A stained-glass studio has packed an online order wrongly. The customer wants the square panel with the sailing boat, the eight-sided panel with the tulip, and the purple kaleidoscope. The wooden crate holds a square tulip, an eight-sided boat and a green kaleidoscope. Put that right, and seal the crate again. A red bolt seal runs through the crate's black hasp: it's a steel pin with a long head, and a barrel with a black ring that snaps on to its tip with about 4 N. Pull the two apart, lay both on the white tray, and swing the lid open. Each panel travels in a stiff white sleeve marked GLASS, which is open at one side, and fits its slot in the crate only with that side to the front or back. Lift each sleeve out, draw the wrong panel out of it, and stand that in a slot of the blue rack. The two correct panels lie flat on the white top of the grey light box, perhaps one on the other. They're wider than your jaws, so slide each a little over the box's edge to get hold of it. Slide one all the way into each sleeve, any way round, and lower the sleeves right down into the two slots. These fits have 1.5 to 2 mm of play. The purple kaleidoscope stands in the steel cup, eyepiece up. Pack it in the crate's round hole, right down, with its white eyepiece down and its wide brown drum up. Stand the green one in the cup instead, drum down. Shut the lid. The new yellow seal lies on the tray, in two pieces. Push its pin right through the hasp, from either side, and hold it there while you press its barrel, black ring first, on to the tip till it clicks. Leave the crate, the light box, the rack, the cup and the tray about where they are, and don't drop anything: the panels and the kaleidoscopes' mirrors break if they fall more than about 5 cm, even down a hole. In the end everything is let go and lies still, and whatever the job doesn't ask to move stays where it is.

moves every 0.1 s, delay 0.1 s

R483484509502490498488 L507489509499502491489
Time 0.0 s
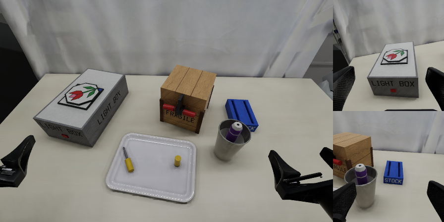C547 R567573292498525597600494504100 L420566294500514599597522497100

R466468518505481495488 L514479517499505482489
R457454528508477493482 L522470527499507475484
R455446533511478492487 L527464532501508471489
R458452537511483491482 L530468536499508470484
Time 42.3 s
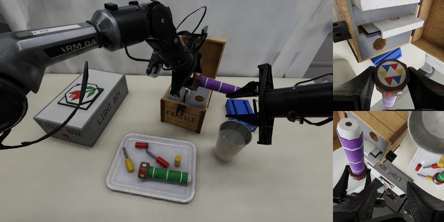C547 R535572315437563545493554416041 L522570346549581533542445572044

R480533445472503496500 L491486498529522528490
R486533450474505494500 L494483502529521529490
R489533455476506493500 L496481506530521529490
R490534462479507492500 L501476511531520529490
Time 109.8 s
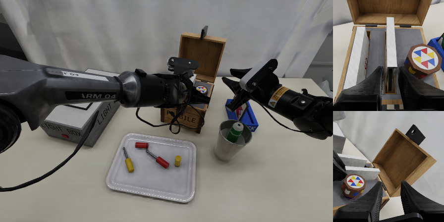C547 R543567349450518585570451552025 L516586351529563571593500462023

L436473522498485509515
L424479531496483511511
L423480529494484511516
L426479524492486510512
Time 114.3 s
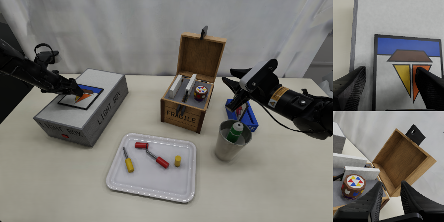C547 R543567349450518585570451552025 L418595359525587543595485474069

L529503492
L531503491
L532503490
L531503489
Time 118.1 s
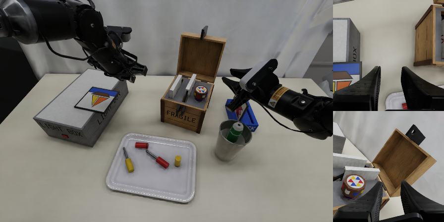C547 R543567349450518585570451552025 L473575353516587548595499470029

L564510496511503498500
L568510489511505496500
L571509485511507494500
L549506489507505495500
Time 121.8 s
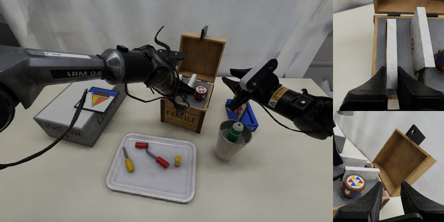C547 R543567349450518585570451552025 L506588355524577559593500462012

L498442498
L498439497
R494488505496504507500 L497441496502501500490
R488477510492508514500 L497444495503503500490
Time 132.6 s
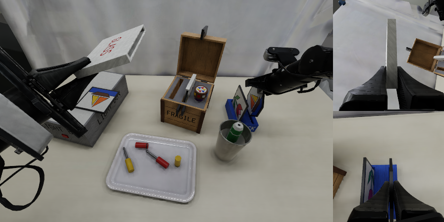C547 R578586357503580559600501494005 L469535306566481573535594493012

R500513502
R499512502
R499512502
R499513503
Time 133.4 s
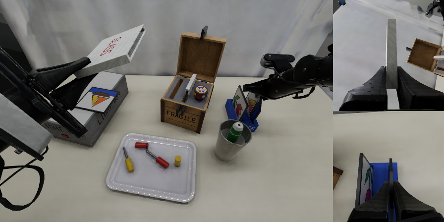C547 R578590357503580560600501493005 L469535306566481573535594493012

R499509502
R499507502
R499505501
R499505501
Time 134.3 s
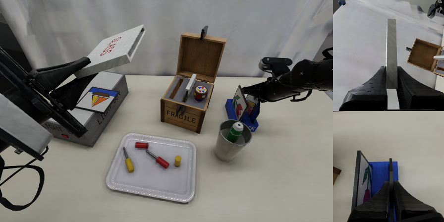C547 R578593357503580560600501493005 L469535306566481573535594493012

hold
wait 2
R500500500500500500521
R500500500500500500521
R500500500500500500516
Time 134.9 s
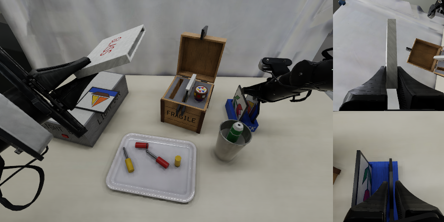C547 R578593357503580560600501493016 L469535306566481573535594493012

hold
hold
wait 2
R500482488
R499463475
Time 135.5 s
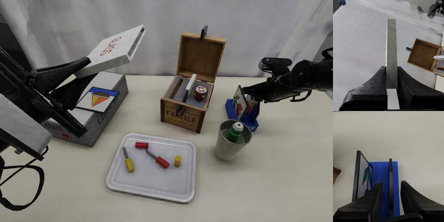C547 R578593357503580560600501493025 L469535306566481573535594493012

R501445472500500500538
R504436474499500500538
R501439481499500501540
R497443486501501503527
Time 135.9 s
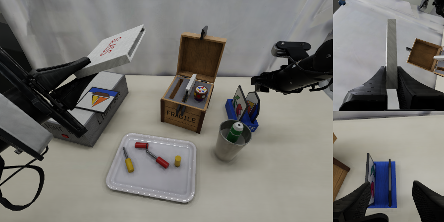C547 R578576351504579561600500494064 L469535306566481573535594493012

R483456495504501507515
R471467503506502511500
R458478512508503515500
R449483517509503518500
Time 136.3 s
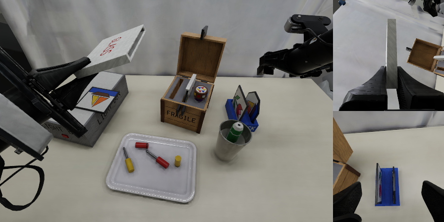C547 R574563350501577564600505493084 L469535306566481573535594493012

R443487522511504520500
R440491526512504522500
R435495525512503524500
R431499523511502525500
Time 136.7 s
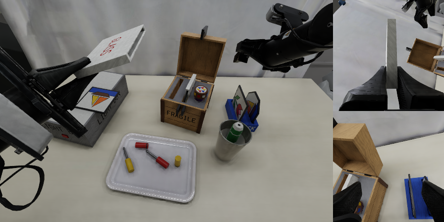C547 R557559357489567573596525491084 L469535306566481573535594493012

R427502516509502527500
R426503511507501528500
R425502504505500529500
R425501499505499529500
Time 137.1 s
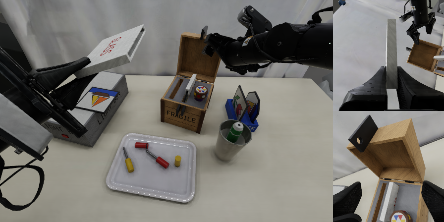C547 R533559363473554580585552494084 L469535306566481573535594493012

R425500493503498530500
R426500488502497531500
R428500481499496531500
R429499476498495531500
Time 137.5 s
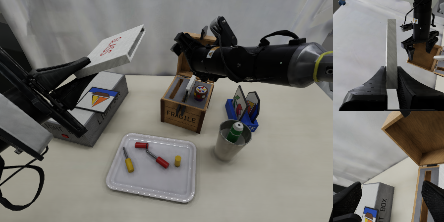C547 R509559361456539581565576498084 L469535306566481573535594493012

R432500471497493529500
R435501468497493529500
R440505468495493529500
R443508468495493527500
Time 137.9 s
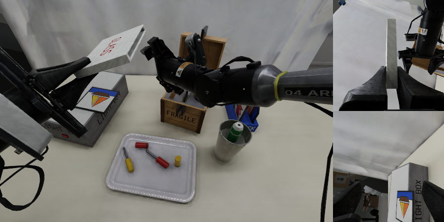C547 R486559352440524577537593500084 L469535306566481573535594493012

R450513472495493524500
R455518475494494522500
R465530486495495517500
R473541494496497513500
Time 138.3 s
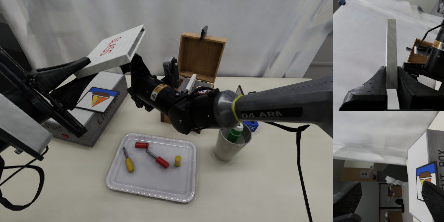C547 R469564343430511571513599497084 L469535306566481573535594493012

R484555504498498508500
R490563509499498504500
R494541507
R498517505
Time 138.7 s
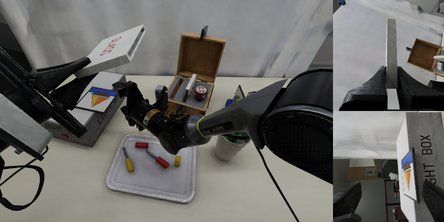C547 R464584343428509568506600493084 L469535306566481573535594493012

R500498504
R500491504502501502500
R500493503
R501495503
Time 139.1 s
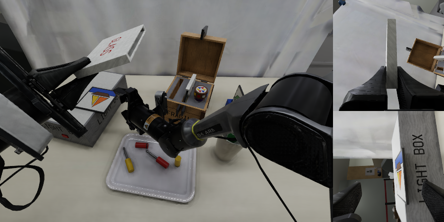C547 R463587344427508568505600493084 L469535306566481573535594493012

R501496502
R501497502
R501497502
R501498501
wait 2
R497512506
R493525512501501501500
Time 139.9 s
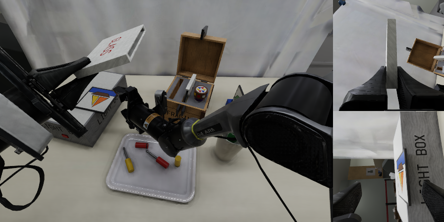C547 R463586344427507568505600494084 L469535306566481573535594493012

R487524515
R484520515
R481510513
R480506510
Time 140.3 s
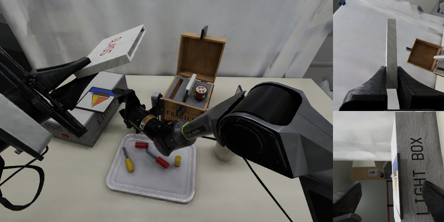C547 R459591349428504569502600496084 L469535306566481573535594493012

R480508508498499498500
R479510506497499498500
R481511502497499497486
R485511499497499497486
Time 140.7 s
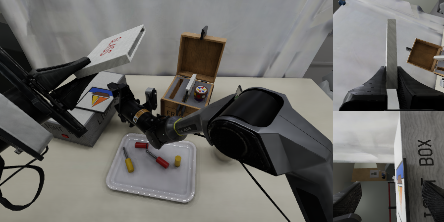C547 R455590354429503570501600497081 L469535306566481573535594493012

R490511497497499497492
R493511497498499498500
R495511496498499498500
R495510495498498498500
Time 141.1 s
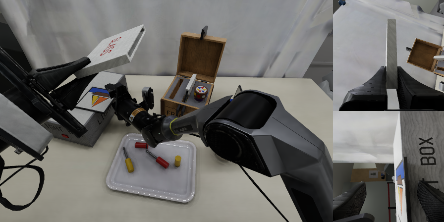C547 R453591355429504570502600496071 L469535306566481573535594493012

R496509495498498498460
R496509495498499498460
R496508495498499498460
R497507496498499499462
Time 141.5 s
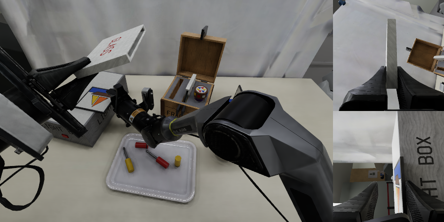C547 R452592354429505570503600496032 L469535306566481573535594493012

R498502498499499500474
R500499500500500500493
R500498500500500500495
R500498500500500500495
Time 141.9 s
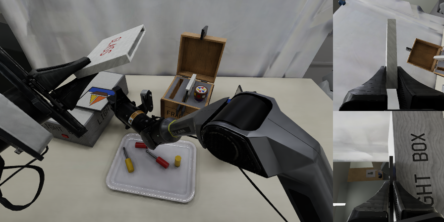C547 R451594354428507569504600494005 L469535306566481573535594493012

R500499500500500500495
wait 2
R503484497
R507470494
R512457497500501500495
R515449502501502500495
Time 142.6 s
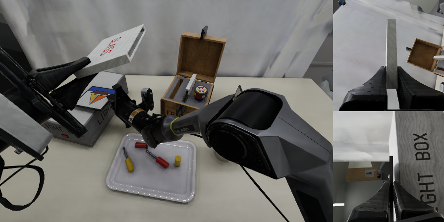C547 R453590353428509569505600493005 L469535306566481573535594493012

R524446517501506498495
R533446530499509496495
R542445538498510494495
R547442540498511494495
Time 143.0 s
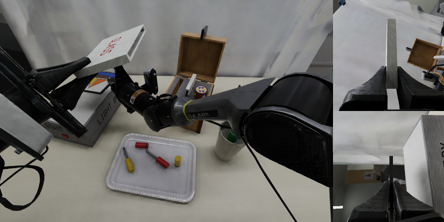C547 R458574356431512572508599492005 L469535306566481573535594493012

R549439534498509495495
R549438527498508495495
R550439518498506496495
R550439510498505495495
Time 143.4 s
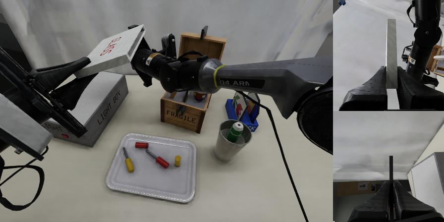C547 R473556367439519577514598487005 L469535306566481573535594493012

R550441500498504496495
R550442493499503495495
R550445485499501495495
R549448480499500495495
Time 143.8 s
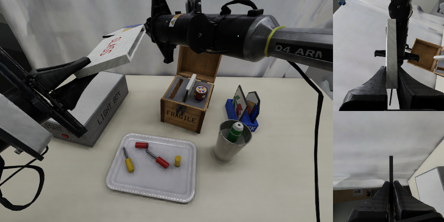C547 R488538367444525579520597483005 L469535306566481573535594493012

R547452471499498496495
R546455466500498496495
R544461458501497496495
R542469452500497496495
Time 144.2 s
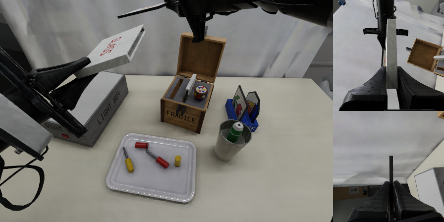C547 R503522357443529577524595483005 L469535306566481573535594493012

R539479445500495496495
R536485440500494496495
R531492434502493496495
R527497431502492496495
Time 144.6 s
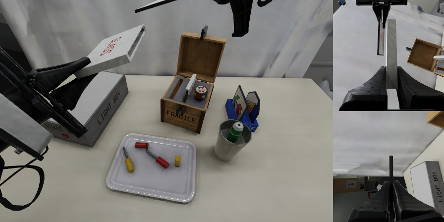C547 R515513339440531574529594485005 L469535306566481573535594493012

R520502433503492497495
R515506436504491497495
R499509458503494499495
R486510478502497500495
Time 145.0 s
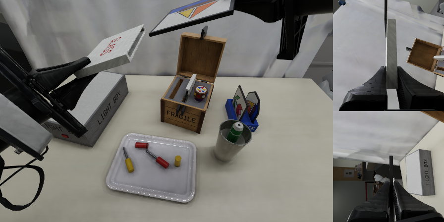C547 R521513314434530569535594492005 L469535306566481573535594493012

R485507494
R494503502
R500499504
R501497504
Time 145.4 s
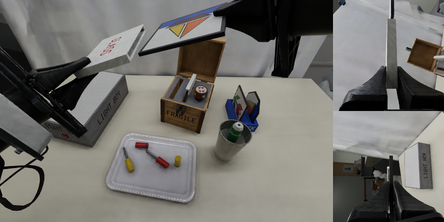C547 R517516312433531567535593492005 L469535306566481573535594493012

R501498504
R501498504
R501499503
R501499502
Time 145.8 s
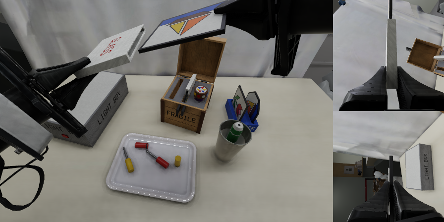C547 R517515312433530568534594493005 L469535306566481573535594493012

hold
hold
hold
R500500503499498500495
R499500506499497500495
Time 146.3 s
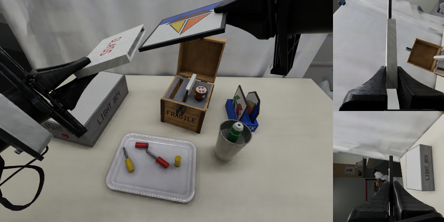C547 R518515313433529569534594493005 L469535306566481573535594493012

R498501507499496499495
R494502504499496499495
R492502502499497499495
R493501500
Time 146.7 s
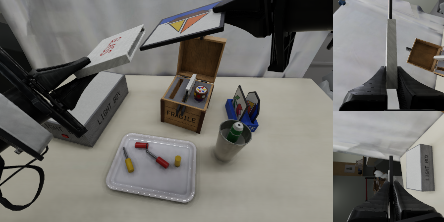C547 R517516315432530567534594493005 L469535306566481573535594493012

R495499500
R497498500
R498498500
R498498500
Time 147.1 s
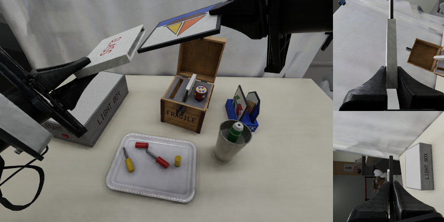C547 R516517315432531566535594493005 L469535306566481573535594493012

R495499500
R492500500
R491501500
R492502501
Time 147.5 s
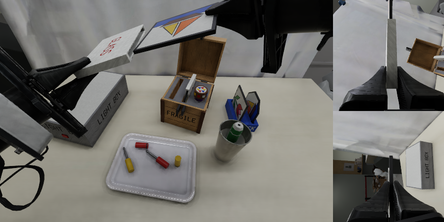C547 R515517315431531565535593493005 L469535306566481573535594493012

R494501498
R495501496
R495502495
R495503496
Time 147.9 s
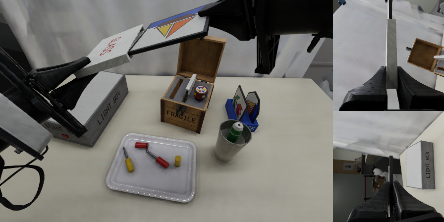C547 R512517314431531566535593493005 L469534306566481573535593493012

R494503497500499501495
R496502498
R495503499499498501495
R493504501499497501495
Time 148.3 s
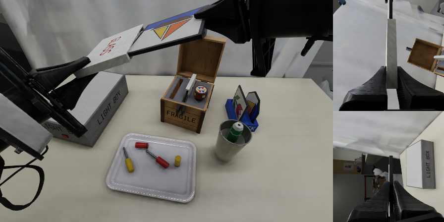C547 R511517314431531566535593494005 L469534306566481573535593493012

R492504501498497501495
R492505502497496501495
R492504503497495501495
R492503502498495500495
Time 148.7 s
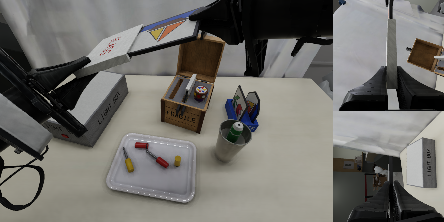C547 R509518315429531564535594494005 L469534306566481573535593493012

R492503502498494500495
R492503502498494500495
R493503501498494500495
R493503501497495500495
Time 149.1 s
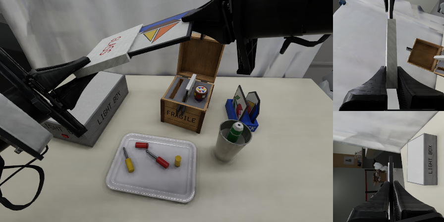C547 R507519316426531560535594494005 L469534306566481573535593493012

R493503501497495500495
R493503501498495500495
R493503502498495500495
R493503502498495500495
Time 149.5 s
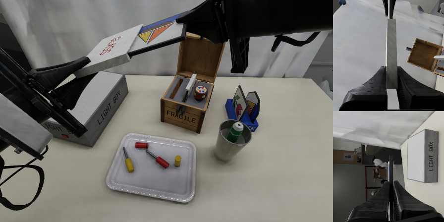C547 R504520317424532556535594493005 L469534306566481573535593493012

R493503502498495500495
R493502501498496500495
R493502500
R493502499
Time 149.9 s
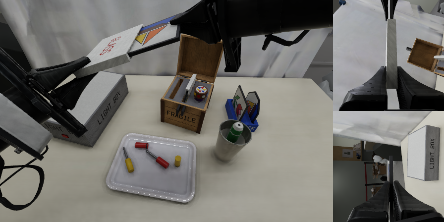C547 R502521319422533553535593493005 L469534306566481573535593493012

R492503499
R491503499
R492502500
R492503500
